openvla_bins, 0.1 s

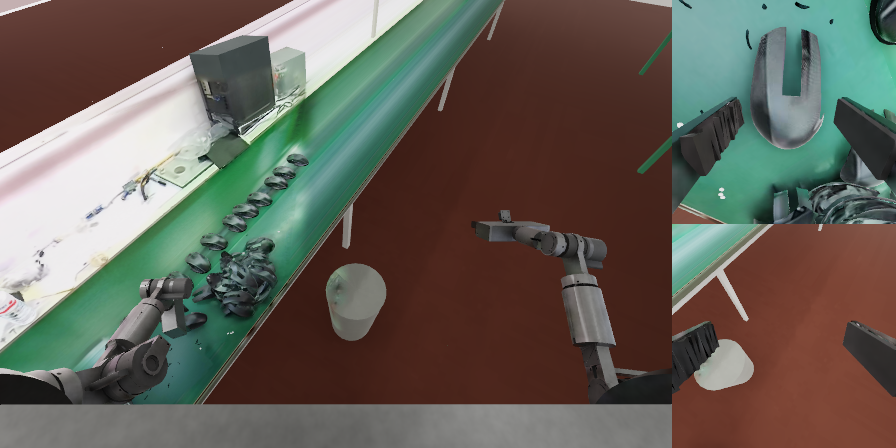R 500 2 1038, -1 -15 99, 100 0 1, 96. L -532 340 1135, -5 54 84, -35 -80 49, 67. Base. Camera 1153, 1 -61 -79

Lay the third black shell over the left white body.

128 128 128 128 128 128 252 128 131 132 128 128 128 179 128 128 128
